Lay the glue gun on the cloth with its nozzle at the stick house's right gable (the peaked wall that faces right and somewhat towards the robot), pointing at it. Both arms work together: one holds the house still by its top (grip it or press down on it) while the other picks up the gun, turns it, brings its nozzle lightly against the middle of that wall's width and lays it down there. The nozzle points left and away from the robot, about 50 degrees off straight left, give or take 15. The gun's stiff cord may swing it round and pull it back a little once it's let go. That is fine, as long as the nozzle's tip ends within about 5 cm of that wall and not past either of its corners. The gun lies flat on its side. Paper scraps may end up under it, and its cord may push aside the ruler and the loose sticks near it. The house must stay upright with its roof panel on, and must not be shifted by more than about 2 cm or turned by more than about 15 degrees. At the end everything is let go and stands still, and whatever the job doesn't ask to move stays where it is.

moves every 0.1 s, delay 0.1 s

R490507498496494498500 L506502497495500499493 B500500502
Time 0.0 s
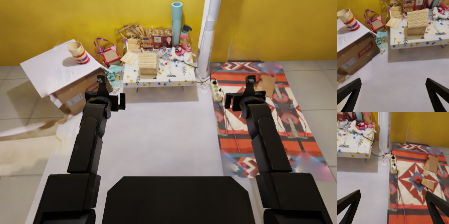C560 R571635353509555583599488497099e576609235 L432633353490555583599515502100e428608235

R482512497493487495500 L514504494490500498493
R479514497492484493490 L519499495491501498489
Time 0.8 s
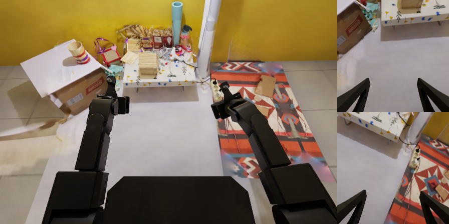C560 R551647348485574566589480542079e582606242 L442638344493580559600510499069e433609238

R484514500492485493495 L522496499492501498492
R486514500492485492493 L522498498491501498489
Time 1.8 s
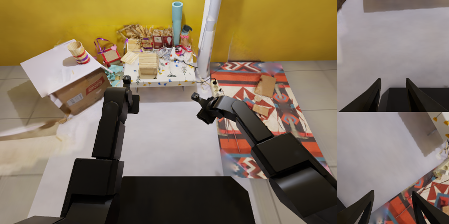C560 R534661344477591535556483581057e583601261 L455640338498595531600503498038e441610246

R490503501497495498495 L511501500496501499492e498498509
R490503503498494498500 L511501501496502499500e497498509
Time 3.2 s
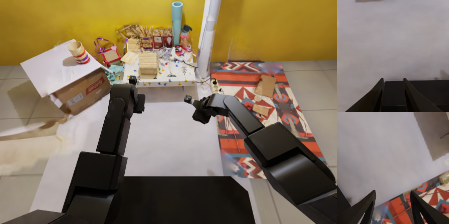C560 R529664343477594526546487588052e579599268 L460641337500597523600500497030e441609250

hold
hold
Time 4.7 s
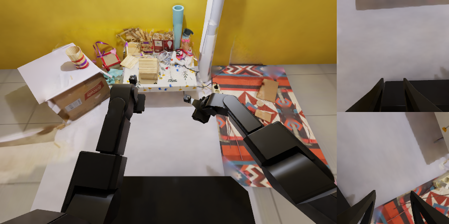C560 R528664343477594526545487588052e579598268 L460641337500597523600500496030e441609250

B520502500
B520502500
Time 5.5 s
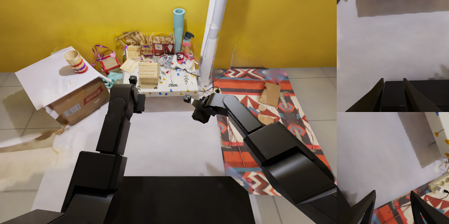C560 R528664343477594526545487588052e579598268 L460641337500597523600500496030e441609250

B520503500
B520503500
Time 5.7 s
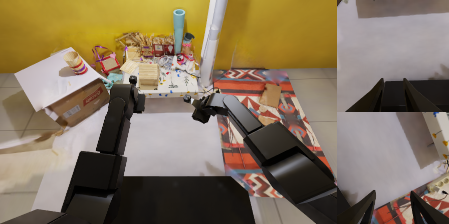C560 R528664343477594526545487588052e579598268 L460641337500597523600500496030e441609250

B520503500
B520503500
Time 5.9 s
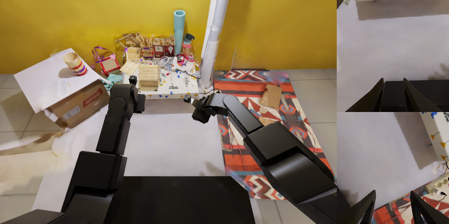C560 R528664343477594526545487588052e579598268 L460641337500597523600500496030e441609250

B520503500
B520503500
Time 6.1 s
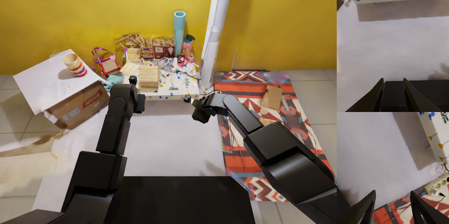C560 R528664343477594526545487588052e579598268 L460641337501597523600500496030e441609250

B520503500
B520503500
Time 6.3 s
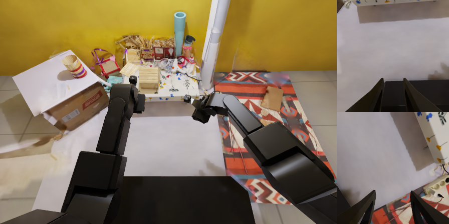C560 R528664343477594526545487588052e579598268 L460641337501597523600500496030e441609250

B520503500
B520502500
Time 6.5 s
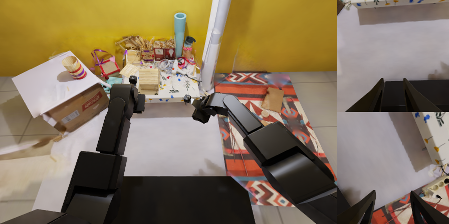C560 R528664343477594526545487588052e579598268 L460641337501597523600500496030e441609250

B520502500
B520502500
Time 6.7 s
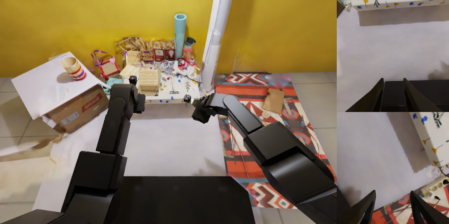C560 R528664343477594526545487588052e579598268 L460641337501597523600500496030e441609250

B520503500
B520503500
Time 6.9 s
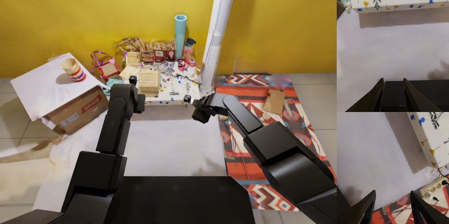C560 R528664343477594526545487588052e579598268 L460641337501597523600500496030e441609250

B520503500
B520503500
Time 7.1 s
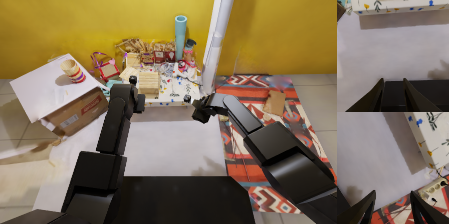C560 R528664343477594526545487588052e579598268 L460641337501597523600500496030e441609250

B520503500
B520503500
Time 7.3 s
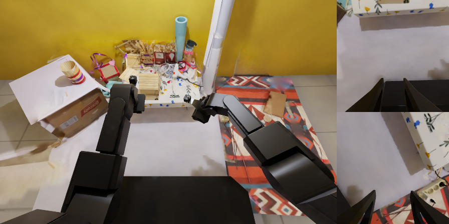C560 R528664343477594526545487588052e579598268 L460641337501597523600500496030e441609250

B520503500
B520503500
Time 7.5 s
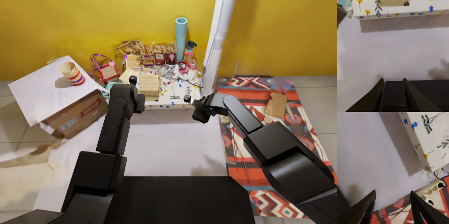C560 R528664343477594526545487588052e579598268 L460641337501597523600500496030e441609250

B520503500
B520503500
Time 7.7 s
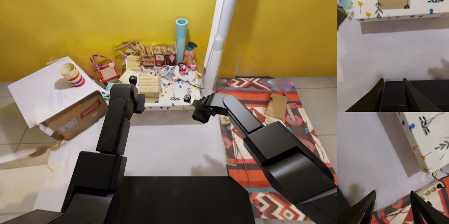C560 R528664343477594526545487588052e579598268 L460641337501597523600500496030e441609250

B520503500
B520503500
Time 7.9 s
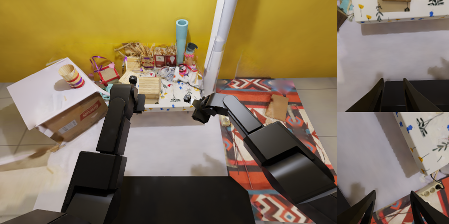C560 R528664343477594526545487588052e579598268 L460641337501597523600500496030e441609250

B520503500
B520503500
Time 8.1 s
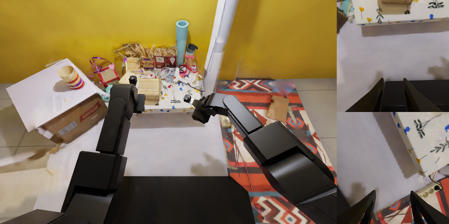C560 R528664343477594526545487588052e579598268 L460641337501597523600500496030e441609250

B520502500
B520502500
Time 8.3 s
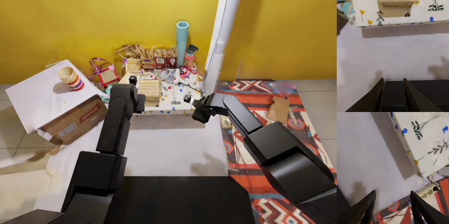C560 R528664343477594526545487588052e579598268 L460641337501597523600500496030e441609250

B520502500
B520503500
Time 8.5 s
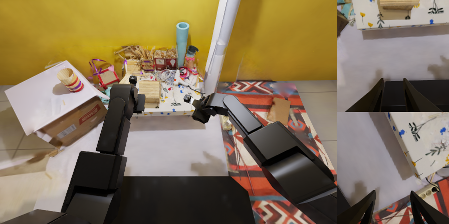C560 R528664343477594526545487588052e579598268 L460641337501597523600500496030e441609250

B520503500
B520503500
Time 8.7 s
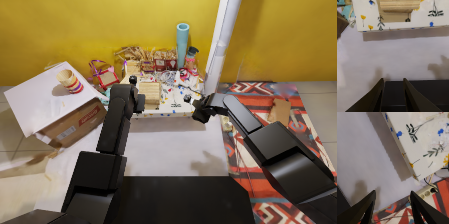C560 R528664343477594526545487588052e579598268 L460641337501597523600500496030e441609250

B520503500
B520503500
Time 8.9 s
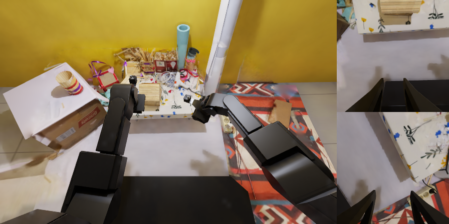C560 R528664343477594526545487588052e579598268 L460641337501597523600500496030e441609250

B520503500
B520503500
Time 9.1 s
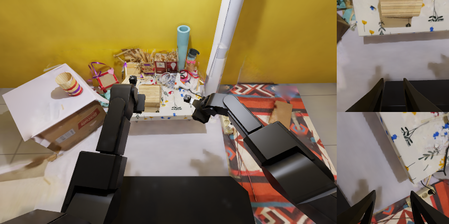C560 R528664343477594526545487588052e579598268 L460641337501597523600500496030e441609250

B520503500
B520503500
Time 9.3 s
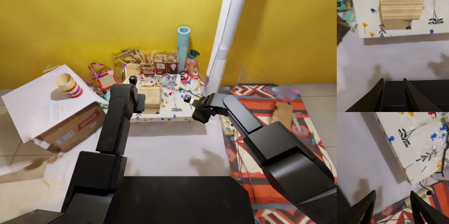C560 R528664343477594526545487588052e579598268 L460641337501597523600500496030e441609250

B520503500
B520503500
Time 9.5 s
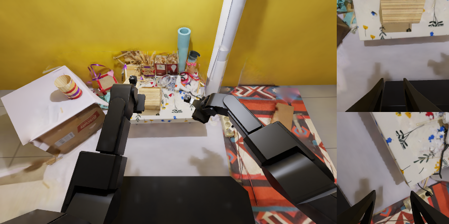C560 R528664343477594526545487588052e579598268 L460641337501597523600500496030e441609250

B520503500
B520503500
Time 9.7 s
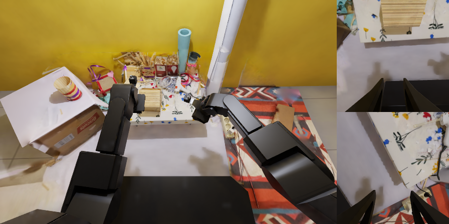C560 R528664343477594526545487588052e579598268 L460641337501597523600500496030e441609250

B520503500
B520502500
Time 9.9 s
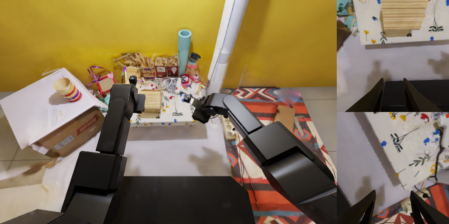C560 R528664343477594526545487588052e579598268 L460641337501597523600500496030e441609250

B520502500
B520502500
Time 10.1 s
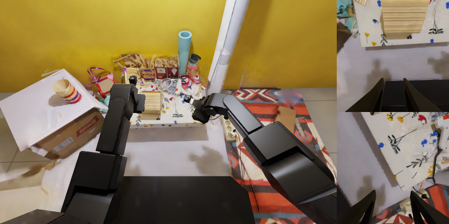C560 R528664343477594526545487588052e579598268 L460641337501597523600500496030e441609250

B520503500
B520503500
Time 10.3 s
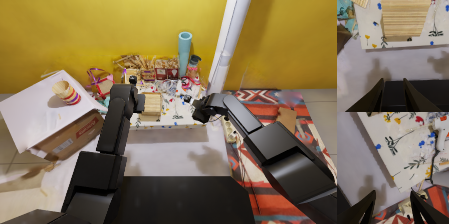C560 R528664343477594526545487588052e579598268 L460641337501597523600500496030e441609250

B520503500
B520503500
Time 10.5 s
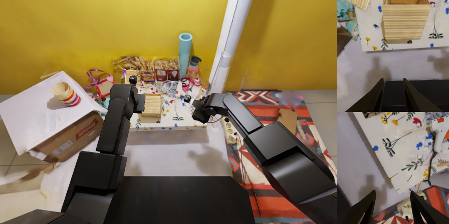C560 R528664343477594526545487588052e579598268 L460641337501597523600500496030e441609250

B520503500
B520503500
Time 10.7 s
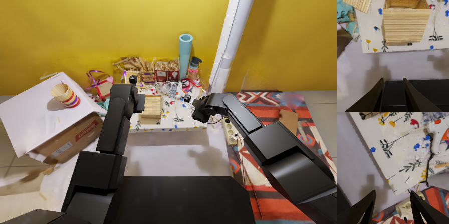C560 R528664343477594526545487588052e579598268 L460641337501597523600500496030e441609250

B520503500
B520503500
